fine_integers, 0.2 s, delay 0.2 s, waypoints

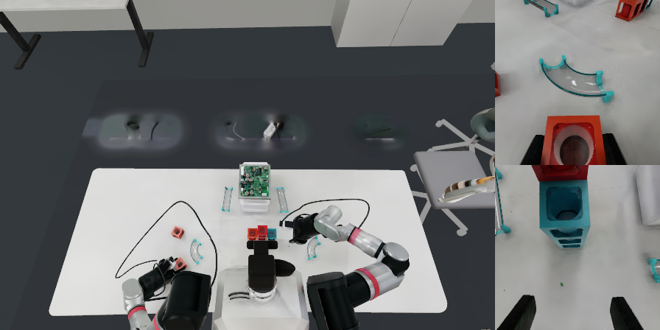R 309 -169 133, 5 47 -88, 99 -10 0, 66. L 185 372 39, 58 -62 -53, -73 -69 1, 45. Camera -89 17 1425, 51 2 -86, 0 -100 -2
30942,-16939,13267,-20550,-18497,-5165,6609,18482,37229,3867,22561,-9652,12437,4473

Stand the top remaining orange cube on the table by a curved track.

30978,-16952,13167,-20560,-18483,-5160,6642,18581,37226,3176,22560,-9658,12452,6676
